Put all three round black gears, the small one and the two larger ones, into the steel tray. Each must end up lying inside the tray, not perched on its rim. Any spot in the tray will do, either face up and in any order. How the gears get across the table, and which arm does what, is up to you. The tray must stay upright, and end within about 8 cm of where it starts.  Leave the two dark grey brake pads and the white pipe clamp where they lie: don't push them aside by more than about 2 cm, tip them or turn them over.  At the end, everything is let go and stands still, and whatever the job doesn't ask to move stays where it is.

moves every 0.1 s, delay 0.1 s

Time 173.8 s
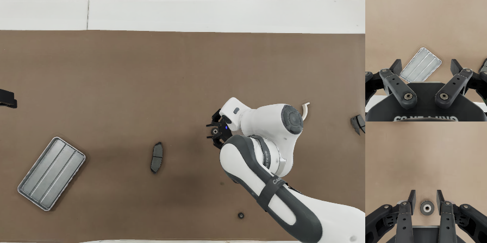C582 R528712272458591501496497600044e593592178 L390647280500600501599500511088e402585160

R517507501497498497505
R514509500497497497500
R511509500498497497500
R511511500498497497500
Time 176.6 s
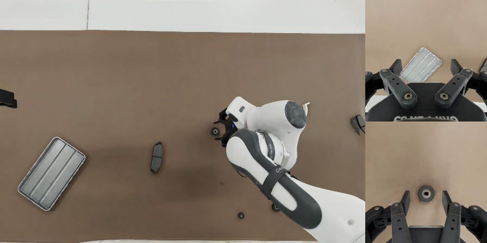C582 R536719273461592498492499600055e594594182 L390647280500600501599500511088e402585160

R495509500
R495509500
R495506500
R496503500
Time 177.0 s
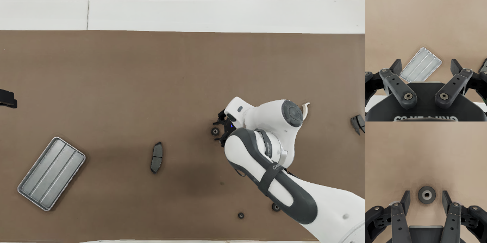C582 R535722273461592496492501600055e593595183 L390647280500600501599500511088e402585160

R497501501
R497500501
R497500501
R497500501
R497500501
R497500501
R498500501
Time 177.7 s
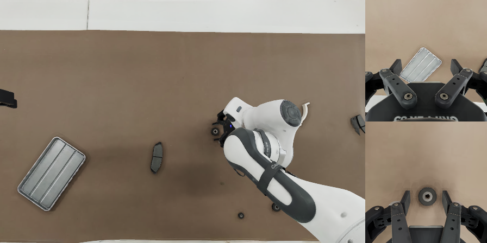C582 R535722273461592496492501600055e593595184 L390647280500600501599500511088e402585160

hold
hold
hold
hold
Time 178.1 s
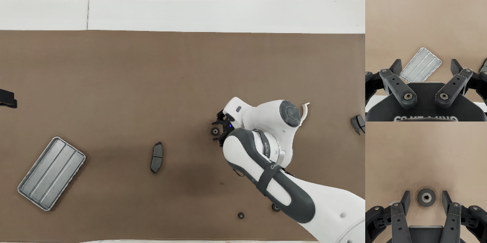C582 R534722273461592496493501600055e593596184 L390647280500600501599500511088e402585160

hold
R500500500499499500460
R500500500499499500460
R501500500499500500460
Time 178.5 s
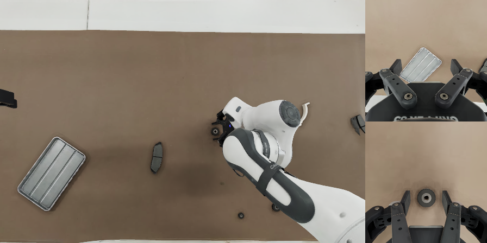C582 R534722273461592497493501600047e593596184 L390647280500600501599500511088e402585160

R500499500499500500460
R500499500500500500470
R501499500500499500470
R499492499500499500470
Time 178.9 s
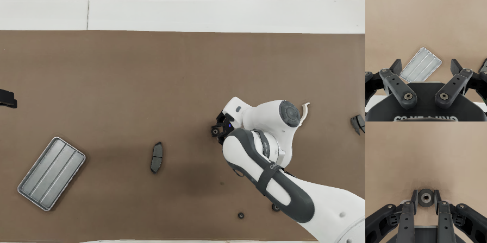C582 R534722273461592496493501600030e593596184 L390647280500600501599500511088e402585160

R497484499
R490476497
R484469494499501501490
R472463487499502502490
R462460482499503503490
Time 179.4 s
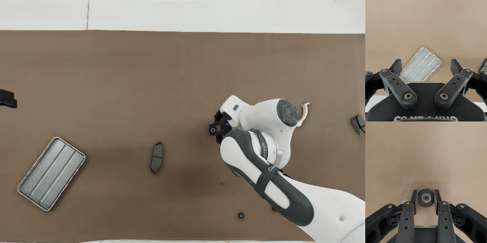C582 R530719274461592498494500600030e592595183 L390647280500600501599500511088e402585160

R458464480499503503490
R457469479499504504490
R460474482499504504490
R460478484500504504490
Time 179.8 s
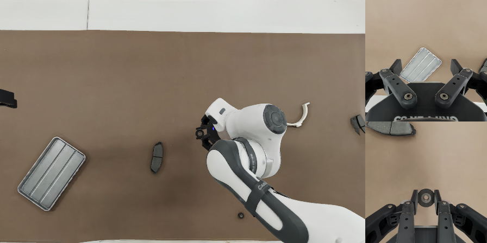C582 R517710269459591499498500600030e590593178 L390647280500600501599500511088e402585160

R459480486500505504490
R458481486501505505490
R457482486501505505490
R457483486500505505490
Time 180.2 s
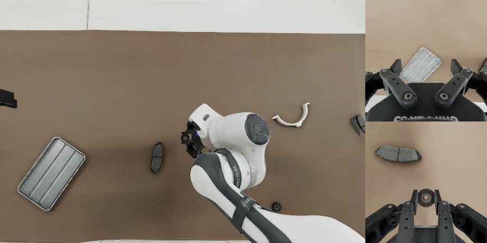C582 R504706265457590501502499600030e588592176 L390647280500600501599500511088e402585160

R457484487500505505490
R456486488500505505490
R455489489500505506490
R454491490500505505490
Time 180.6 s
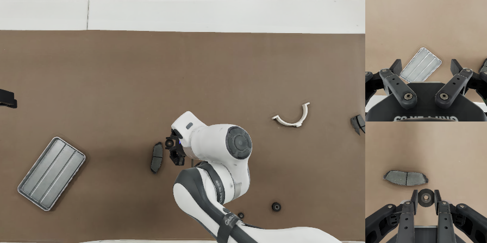C582 R490702260454588504506499600030e585593175 L390647280500600501599500511088e402585160

R453494491500505505490
R453495492500505505490
R453496493500505505490
R454496493500505504490
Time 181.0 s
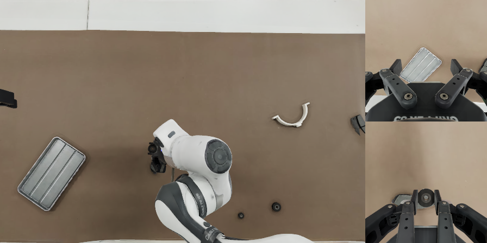C582 R476700256450586507512499599030e580594175 L390647280500600501599500511088e402585160

R454497494500505504490
R454497494500504503490
R453498494501504503490
R453498495501504503490
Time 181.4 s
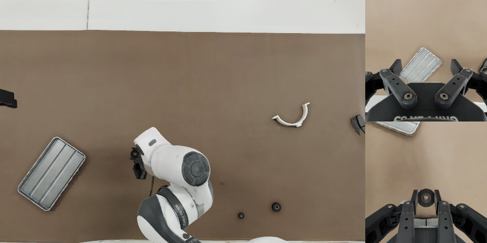C582 R462699251447584509516499599030e575597176 L390647280500600501599500511088e402585160

R454499496501505504490
R454500496501505504490
R454501497501505503490
R455501497501505503490
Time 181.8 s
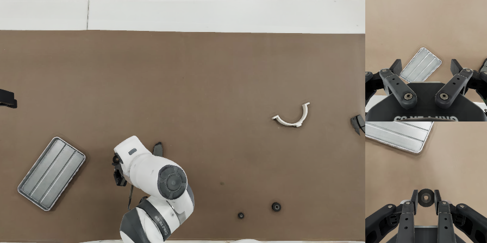C582 R448699247444582512521500598030e568601177 L390647280500600501599500511088e402585160

R454501498501505503490
R453502498501505503490
R453502498502505503490
R453504498502505504490
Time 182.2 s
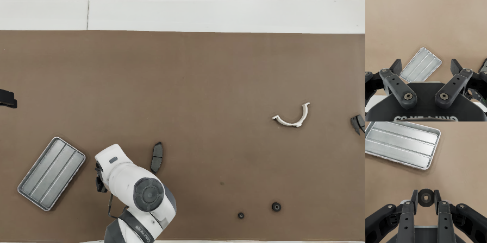C582 R434700243443581515526500597030e560606176 L390647280500600501599500511088e402585160

R452505498502505504490
R453505499502505504490
R453507500502505503490
R452508501502505503490
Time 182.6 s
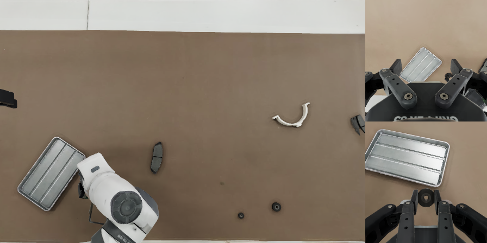C582 R420702239441578518530501595030e551613174 L390647280500600501599500511088e402585160

R452508501502505503490
R453511501502505504490
R454514501502504504490
R458515502502504503490
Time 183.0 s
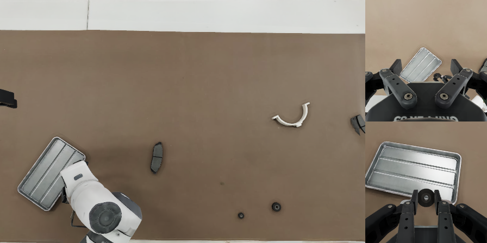C582 R407706235439576521534502594030e543623171 L390647280500600501599500511088e402585160

R470510506502503502490
R475510507502503502490
R480509508501503501490
R483508508501503501490
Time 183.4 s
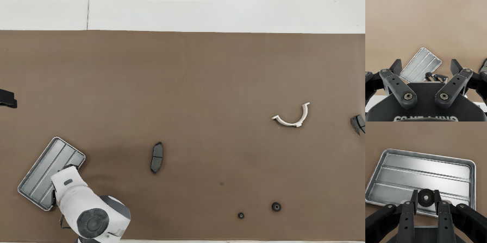C582 R397711233437574523537502593030e536633169 L390647280500600501599500511088e402585160

R488506508
R492507508
R495507508
R497507509
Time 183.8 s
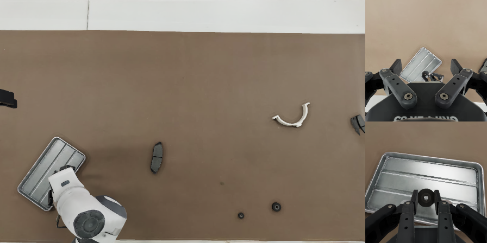C582 R393714232436573525538502592030e534639169 L390647280500600501599500511088e402585160

R497507508
R498507508
R498508507
R499507507
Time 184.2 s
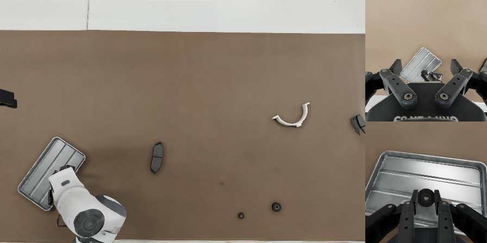C582 R392717232436573525538502592030e533643169 L390647280500600501599500511088e402585160

R500504508
R500501508
R501499508
R502498508
